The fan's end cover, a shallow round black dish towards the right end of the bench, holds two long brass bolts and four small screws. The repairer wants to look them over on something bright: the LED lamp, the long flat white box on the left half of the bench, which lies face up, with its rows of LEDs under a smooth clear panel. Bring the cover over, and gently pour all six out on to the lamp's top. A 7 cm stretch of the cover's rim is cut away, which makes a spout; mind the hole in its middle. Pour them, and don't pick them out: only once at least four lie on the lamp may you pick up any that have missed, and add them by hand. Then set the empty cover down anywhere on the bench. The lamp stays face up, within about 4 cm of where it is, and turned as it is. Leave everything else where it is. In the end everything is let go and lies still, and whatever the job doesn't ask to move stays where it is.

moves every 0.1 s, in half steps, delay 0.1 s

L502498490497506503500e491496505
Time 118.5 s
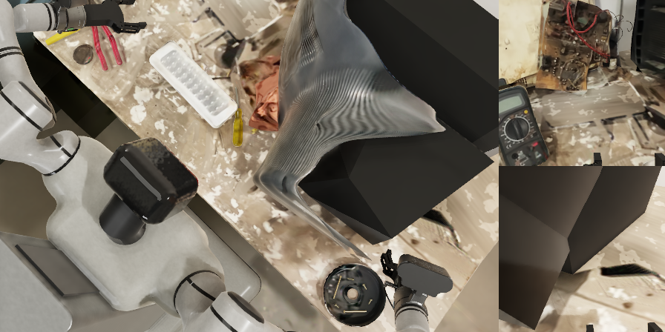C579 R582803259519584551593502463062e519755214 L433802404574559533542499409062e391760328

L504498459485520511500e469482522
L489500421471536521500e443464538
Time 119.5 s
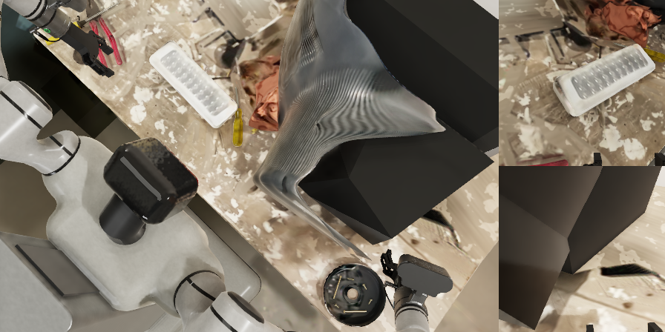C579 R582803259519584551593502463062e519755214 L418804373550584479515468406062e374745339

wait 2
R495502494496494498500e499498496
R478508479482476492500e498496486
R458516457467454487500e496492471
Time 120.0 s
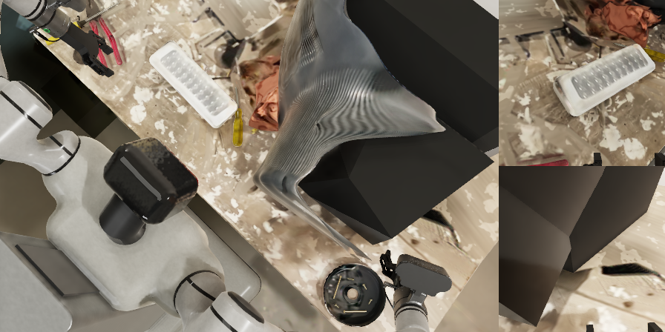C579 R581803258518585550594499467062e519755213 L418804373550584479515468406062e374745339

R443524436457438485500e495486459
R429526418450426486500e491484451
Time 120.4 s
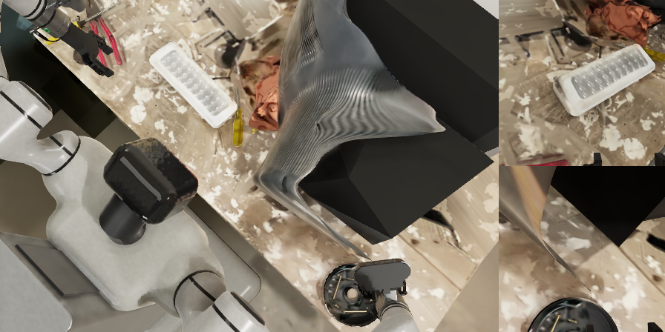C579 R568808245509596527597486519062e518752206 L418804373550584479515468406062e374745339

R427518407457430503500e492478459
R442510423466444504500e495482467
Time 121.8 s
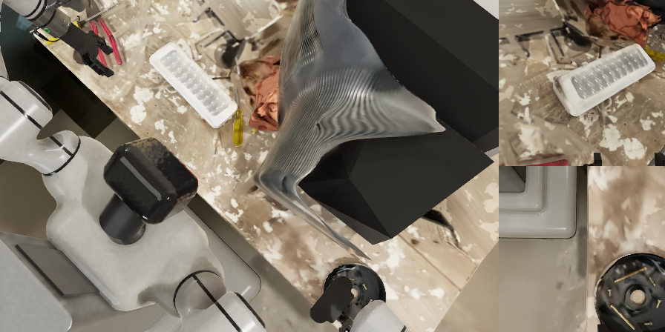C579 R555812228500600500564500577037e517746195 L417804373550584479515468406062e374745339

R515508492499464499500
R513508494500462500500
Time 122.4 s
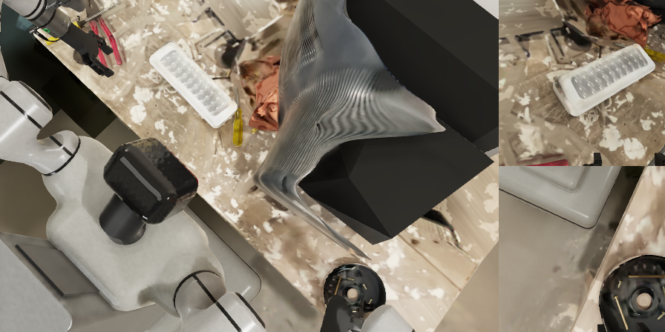C579 R559815226500600500527500596036e520741191 L417804373550584479515468406062e374745339

R513508496500462500495
R513508496500464500500
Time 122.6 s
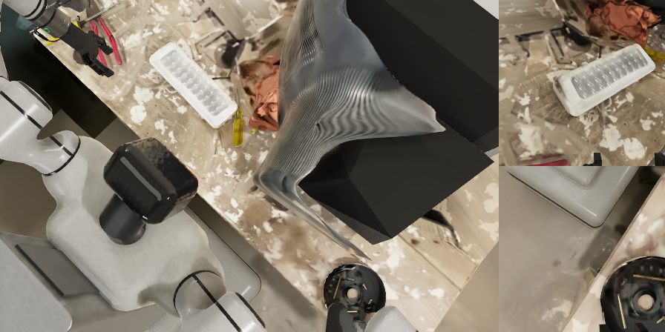C579 R560815225500600500513500599032e521739191 L417804373550584479515468406062e374745339

R513508496500464500500
R514508495500462500500
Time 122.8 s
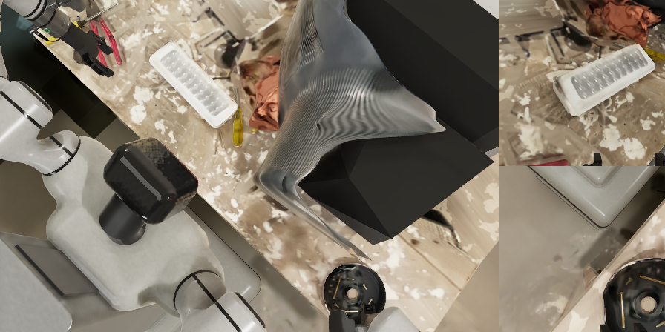C579 R561816225500600500499500600031e522738190 L417804373550584479515468406062e374745339

R514508495500462500500
R514506495500462500500
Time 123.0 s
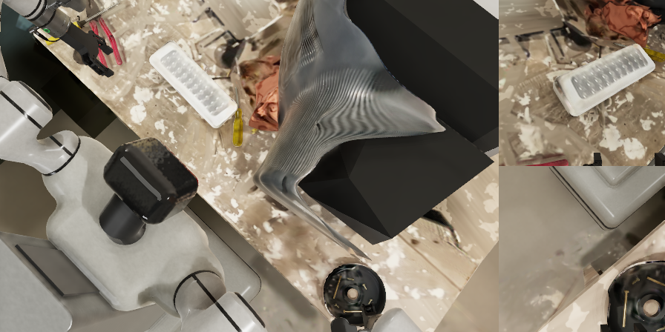C579 R563817224500600500484500599031e523737190 L417804373550584479515468406062e374745339

R513510496500466500500
R513514496500468500500
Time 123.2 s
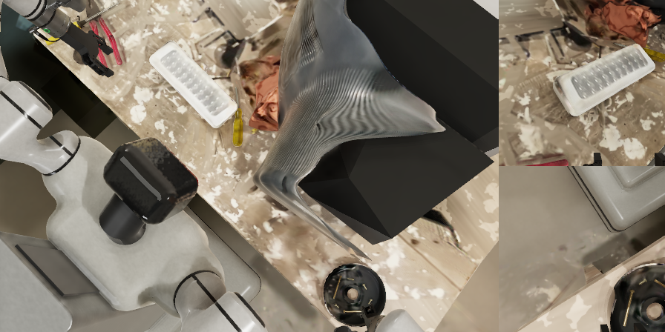C579 R564818224500600500471500596031e524736190 L417804373550584479515468406062e374745339

R509520498500476500493
R507526499500484500493
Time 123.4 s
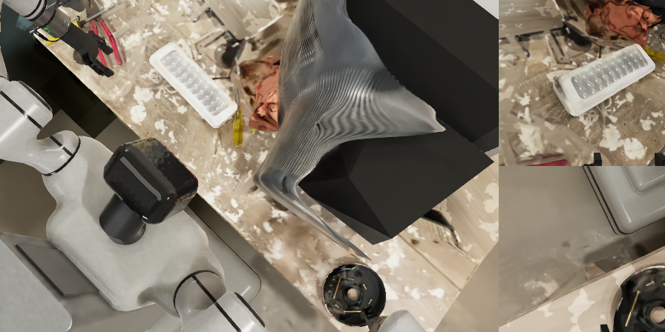C579 R566820223500600500461500592029e525736190 L417804373550584479515468406062e374745339

R503524500500488500500
R500524503500494500495
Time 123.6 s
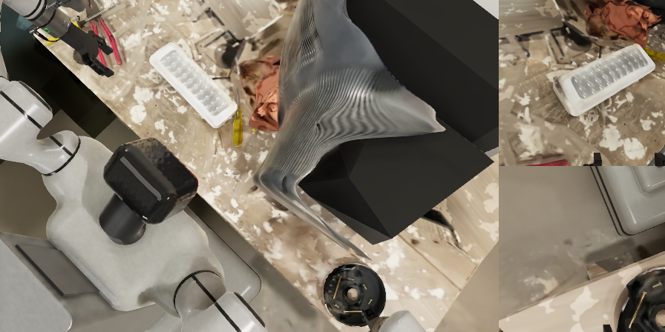C579 R566822223500600500456500590024e525736191 L417804373550584479515468406062e374745339

R499528501500498500495
R499532501
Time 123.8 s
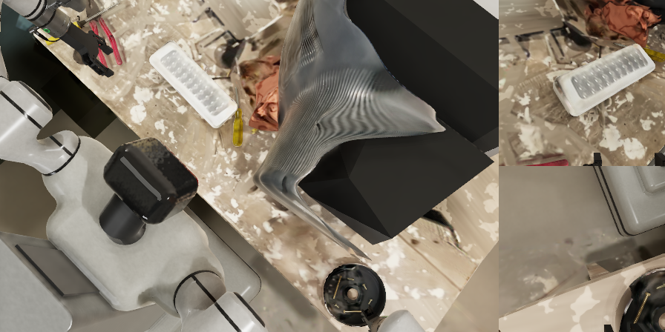C579 R567825223500600500455500589021e525737191 L417804373550584479515468406062e374745339

R499530501
R497516503500498500481
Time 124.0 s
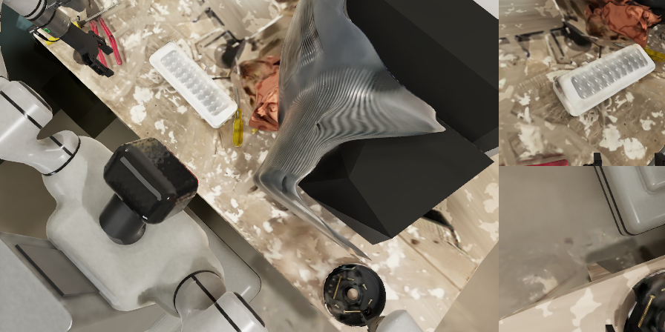C579 R567828223500600500455500589020e524738192 L417804373550584479515468406062e374745339

R497506503500498500481
R499502501500500500492
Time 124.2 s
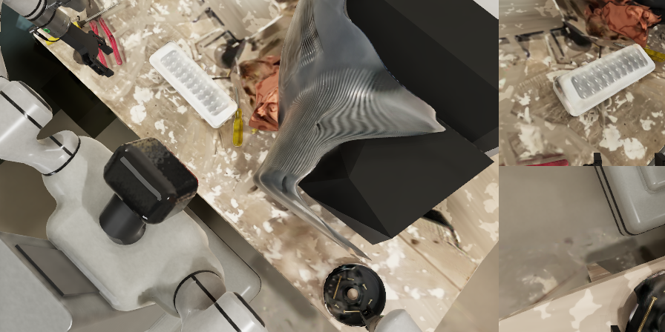C579 R567829223500600500455500589006e524739192 L417804373550584479515468406062e374745339

hold
hold
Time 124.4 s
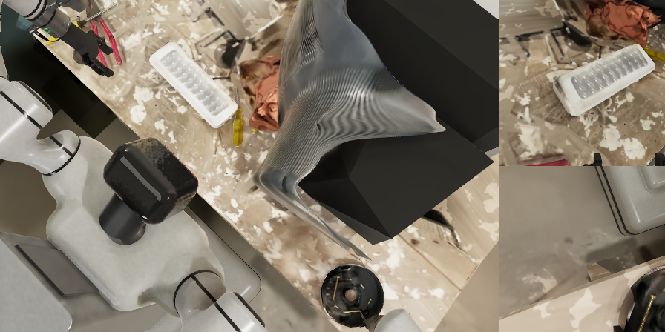C579 R567829223500600500455500589003e524739192 L417804373550584479515468406062e374745339

hold
R497490500
R497478500
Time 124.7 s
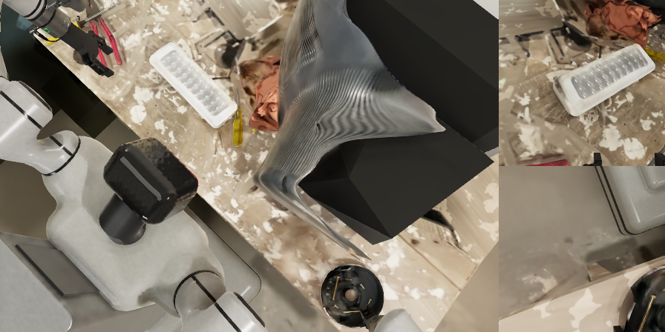C579 R566829223500600500455500589003e524738192 L417804373550584479515468406062e374745339

R491476505500494500498
R484482509500488500498
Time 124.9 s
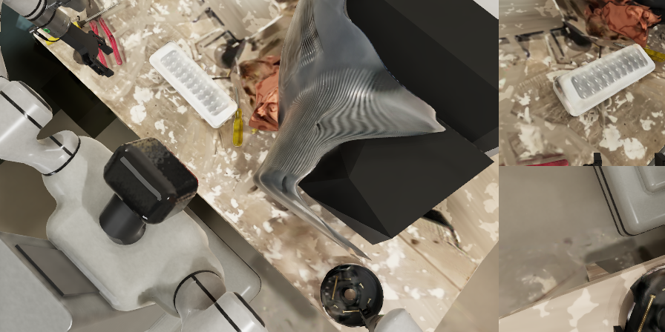C579 R566826224500600500454500589003e524738192 L417804373550584479515468406062e374745339

R478486512500486500498
R478488509500484500498
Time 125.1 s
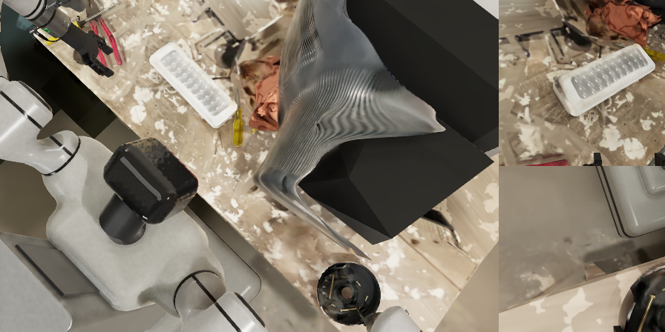C579 R564825225500600500450500586003e524737191 L417804373550584479515468406062e374745339

R478488509500484500498
R486490505499490501498
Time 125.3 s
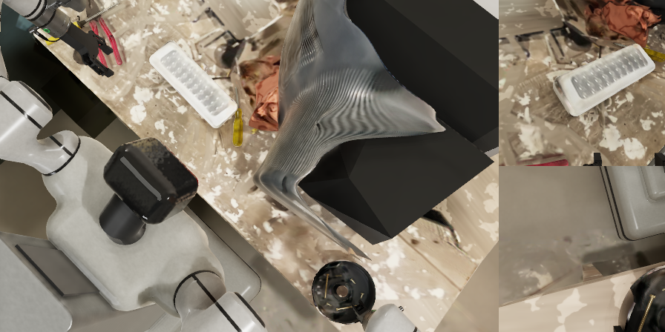C579 R562823227500600501445500583003e523737190 L417804373550584479515468406062e374745339

R484490506499490501498
R482488510500486500498
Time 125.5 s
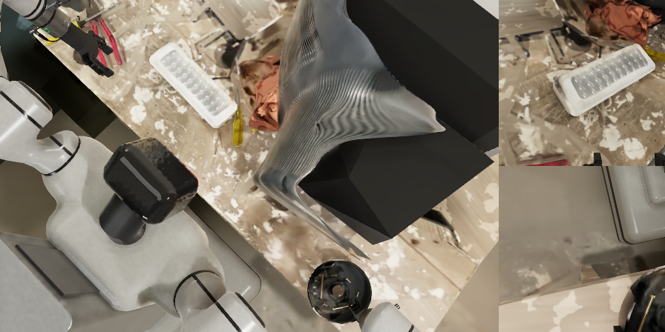C579 R560822227500600500442500581003e523737190 L417804373550584479515468406062e374745339

R478486512500486500498
R477486510499486501498
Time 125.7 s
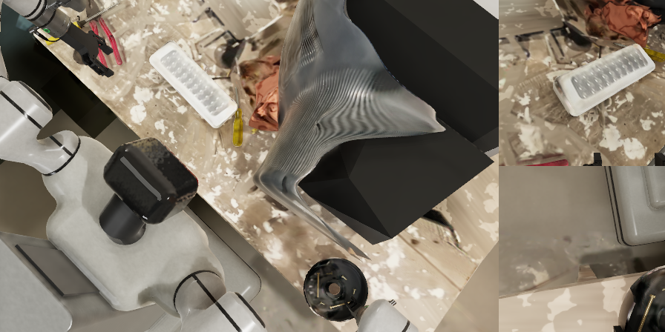C579 R558821229500600501438500578003e523737189 L417804373550584479515468406062e374745339

R478488512500486500498
R487492506500490500498
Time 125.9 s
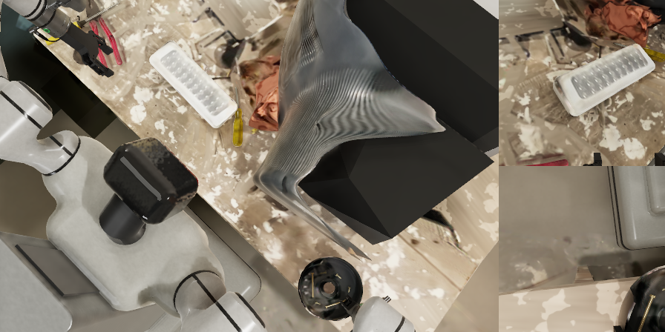C579 R556820230500600500434500575003e523736189 L417804373550584479515468406062e374745339

R486492505499490501498
R483488508499486499498
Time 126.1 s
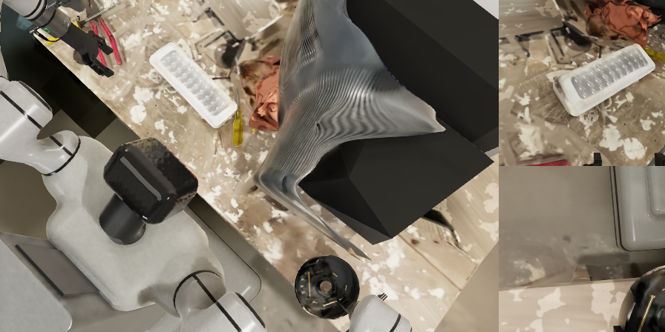C579 R554819231500600500431500573003e523736189 L417804373550584479515468406062e374745339

R481486512500486500498
R481488506499488501498
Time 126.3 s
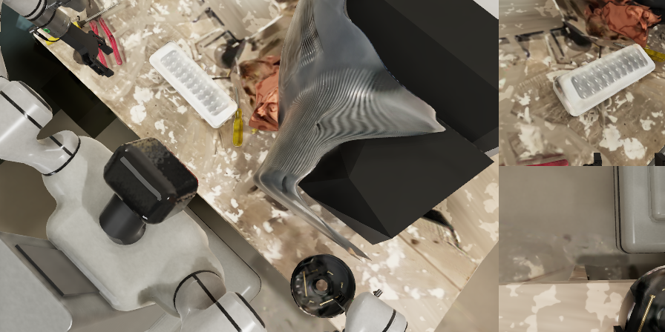C579 R552818233500600501428500569003e523736189 L417804373550584479515468406062e374745339

R483490508500488500498
R487492509500490500498
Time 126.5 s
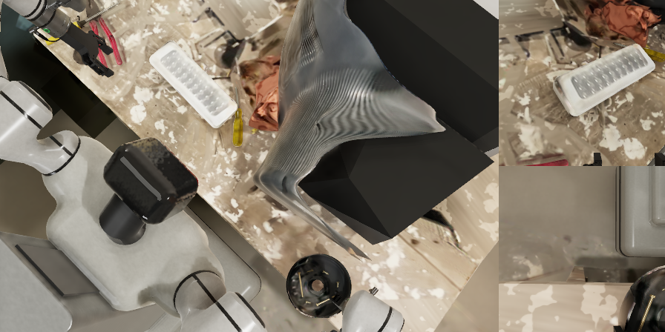C579 R551817234500600500425500566003e523735189 L417804373550584479515468406062e374745339

R490494504500492500498
R491492505500492500498
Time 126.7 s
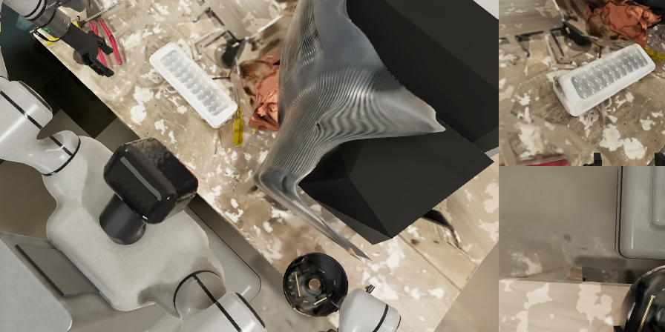C579 R549816234500600500423500564003e523735188 L417804373550584479515468406062e374745339

R488492505500492500498
R488494505497494500498
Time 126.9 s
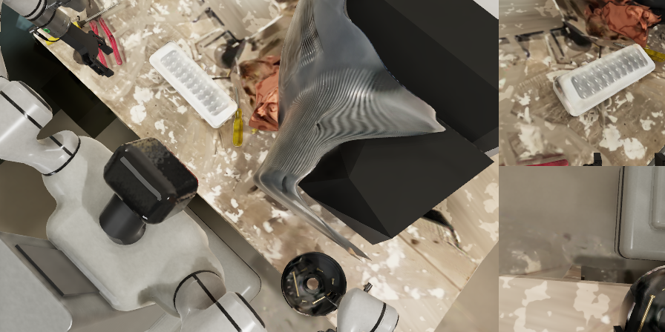C579 R548815235500600501421500561003e523735188 L417804373550584479515468406062e374745339

R490494504497494500498
R494494505500494500498
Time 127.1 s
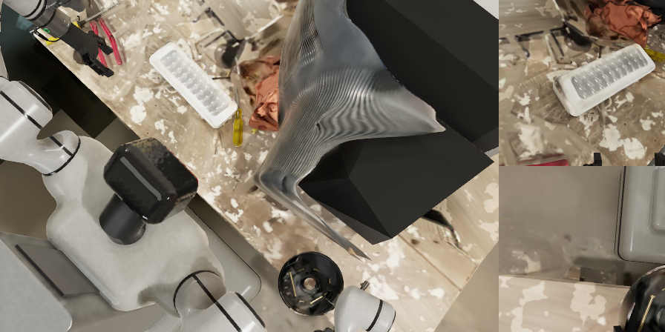C579 R547815236500600500420500560003e524735189 L417804373550584479515468406062e374745339

R493496504500494500498
R494496503
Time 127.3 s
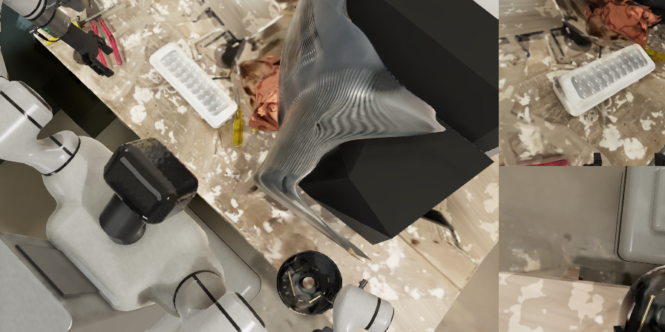C579 R546814236500600500419500558003e524735189 L417804373550584479515468406062e374745339

R494496503500496500498
R494496503500494500498
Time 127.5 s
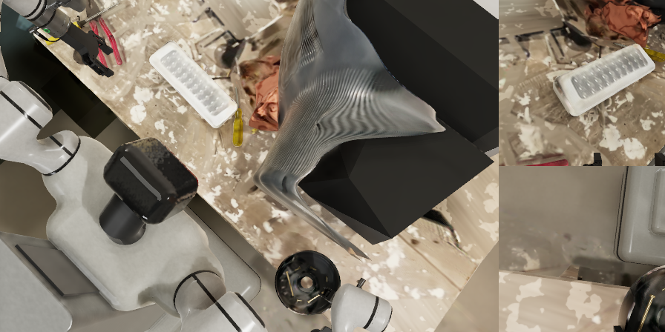C579 R546814237500600500418500557003e524735189 L417804373550584479515468406062e374745339

R494496503
R496496501500496500498
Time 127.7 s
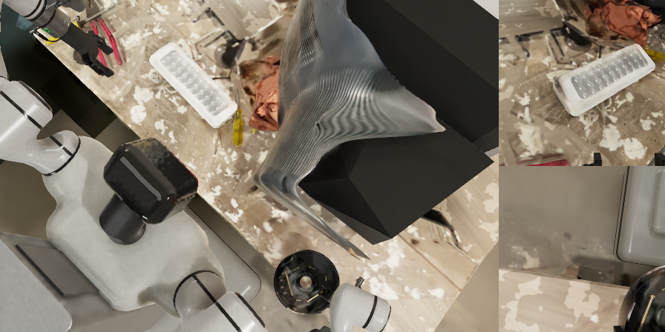C579 R545814237500600500417500556003e524735189 L417804373550584479515468406062e374745339

R494496503500496500498
R494496503500494500498
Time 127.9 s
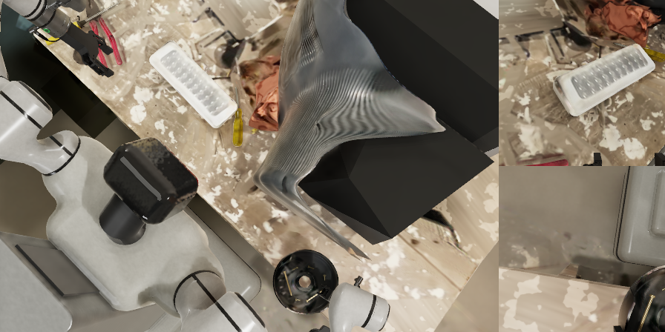C579 R545813237500600500416500555003e524735189 L417804373550584479515468406062e374745339

R493496501
R494494503500496500498
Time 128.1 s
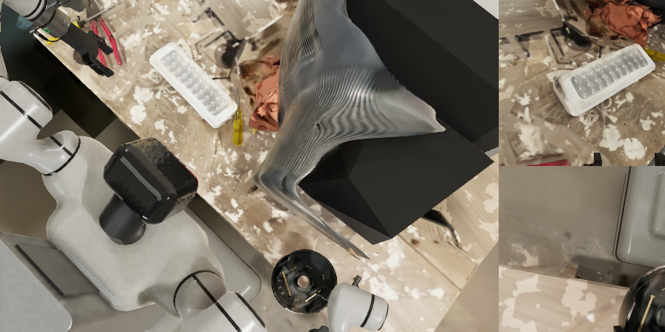C579 R544813238500600501416500554003e524735189 L417804373550584479515468406062e374745339

R494496503499496501498
R496496501
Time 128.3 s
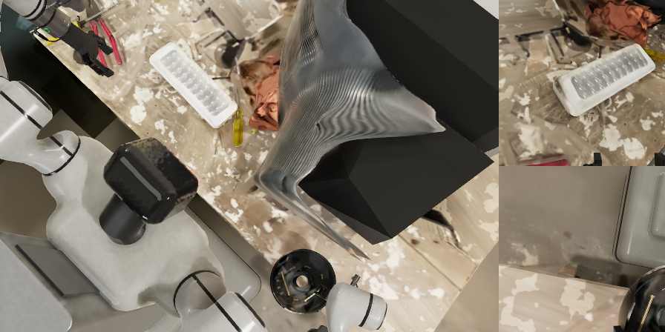C579 R543812238500600500415500552003e524735189 L417804373550584479515468406062e374745339

hold
hold
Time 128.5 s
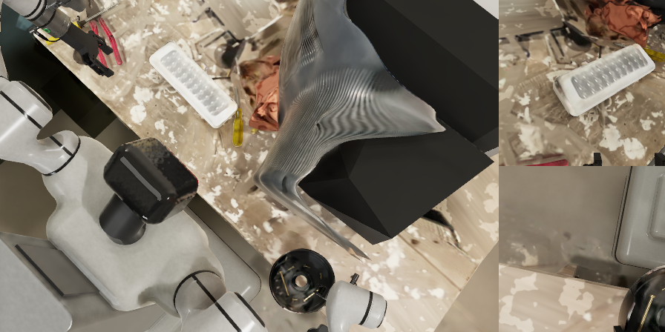C579 R543812238500600500415500552003e525735189 L417804373550584479515468406062e374745339

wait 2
R494504503e497506503
R478518512499502501498e494522514
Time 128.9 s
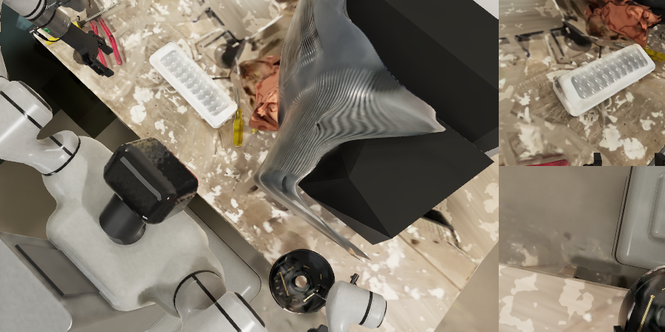C579 R543812238500600500414500552003e525735190 L417804373550584479515468406062e374745339

R455534524496506504498e488544532
R435540542495508507498e482562549
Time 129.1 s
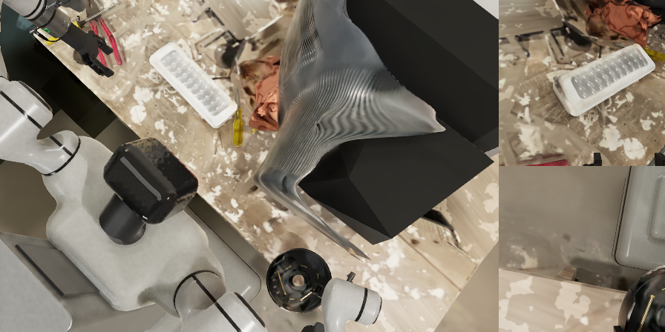C579 R540815239499600498415500553003e524738191 L417804373550584479515468406062e374745339

R422540559497510505498e474570564
R412536573499510501498e466572573
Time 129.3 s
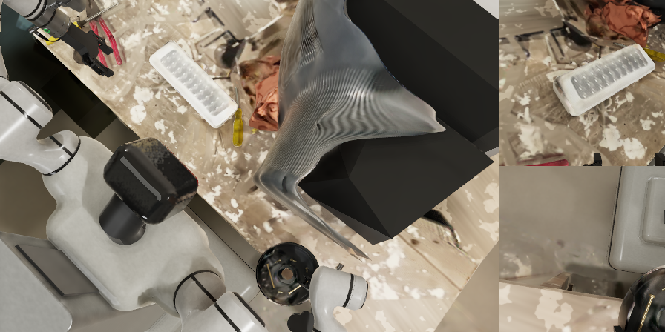C579 R533819243497600496418500557003e522744197 L417804373550584479515468406062e374745339

R411526583501508499498e460568581
R413514589504508499498e454560584
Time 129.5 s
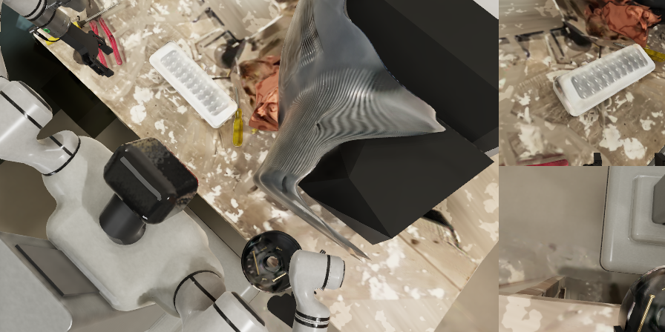C579 R524822250497600495420501560003e518751204 L417804373550584479515468406062e374745339

R420502588506508497498e453548582
R431492578507508496498e458536573
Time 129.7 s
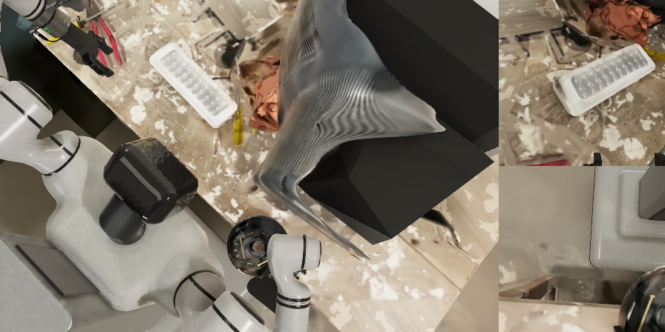C579 R516824258498600496422501563003e514757212 L417804373550584479515468406062e374745339

R446488562507506496498e466524555
R465490539506502497498e477514534
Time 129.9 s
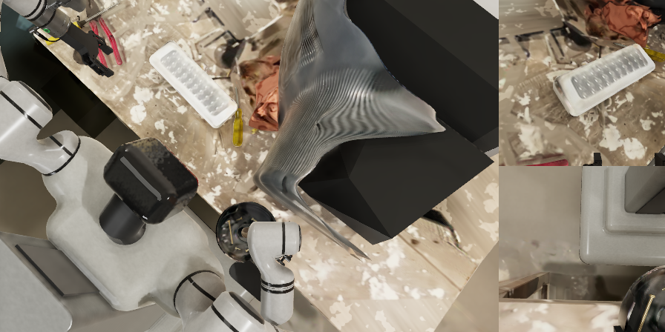C579 R510823266500600498424501566003e510760219 L417804373550584479515468406062e374745339

R486496518e489506515
R497500505
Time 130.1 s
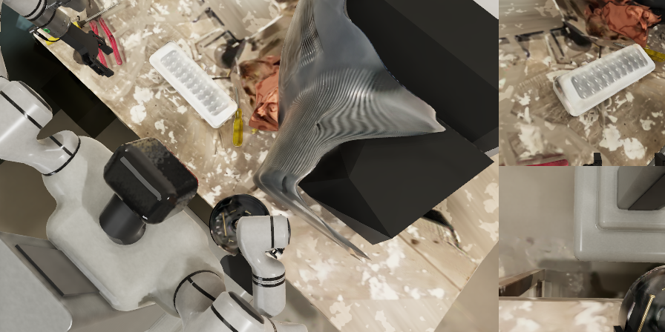C579 R507822269500600500425500566003e508761222 L417804373550584479515468406062e374745339

hold
hold
